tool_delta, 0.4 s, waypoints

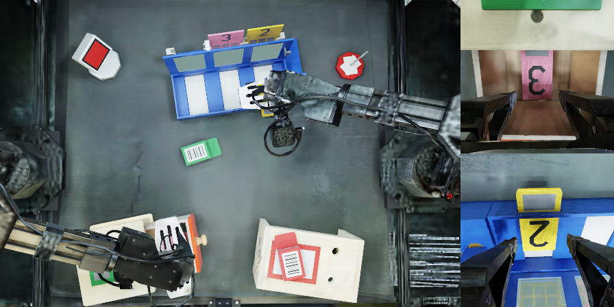R 104 809 181, -3 99 17, -99 -1 -16, 56. L -96 792 -168, -11 99 -2, -20 -1 98, 50. Camera 853, 2 100 5, 100 -2 0

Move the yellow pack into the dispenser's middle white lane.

R499497518501501502501 L500500500500500500499
